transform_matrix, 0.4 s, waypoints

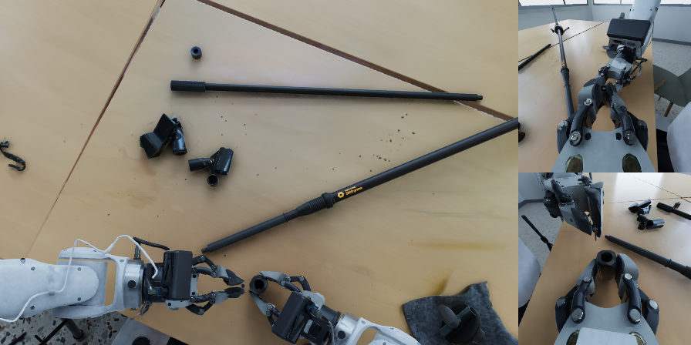R 242 -15 41, 14 97 -20, 99 -15 0, 32. L 227 15 99, 36 -93 -10, -93 -36 1, 4. Camera 250 -12 876, 21 8 -98, 38 -93 0
right matrix: 0.031 0.989 0.144 0.242 0.202 -0.147 0.968 -0.015 0.979 -0.001 -0.205 0.041; gripper: 0.032
left matrix: 0.047 -0.932 0.359 0.227 -0.090 -0.362 -0.928 0.015 0.995 0.011 -0.101 0.099; gripper: 0.004

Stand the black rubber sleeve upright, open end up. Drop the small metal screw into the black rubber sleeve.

right gripper: 0.000
left matrix: 0.039 -0.932 0.360 0.235 -0.098 -0.362 -0.927 -0.002 0.994 0.001 -0.106 0.096; gripper: 0.000
